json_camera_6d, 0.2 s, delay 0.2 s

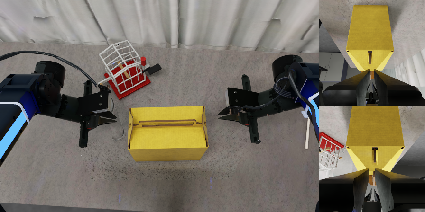R 168 26 655, -69 27 67, 1 93 -37, 9. L -126 35 660, 72 25 65, -3 -92 39, 9. Camera 873, -2 -39 -92
{"right": {"position": [0.168, 0.026, 0.655], "rotation": [0.722, 0.250, 0.646, 0.010, 0.929, -0.370], "gripper": 0.009}, "left": {"position": [-0.126, 0.035, 0.660], "rotation": [-0.694, 0.299, 0.655, -0.032, -0.921, 0.387], "gripper": 0.009}}

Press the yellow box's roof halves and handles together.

{"right": {"position": [0.203, 0.017, 0.623], "rotation": [0.722, 0.255, 0.643, 0.020, 0.921, -0.388], "gripper": 0.050}, "left": {"position": [-0.159, 0.026, 0.626], "rotation": [-0.690, 0.291, 0.663, -0.018, -0.922, 0.386], "gripper": 0.050}}
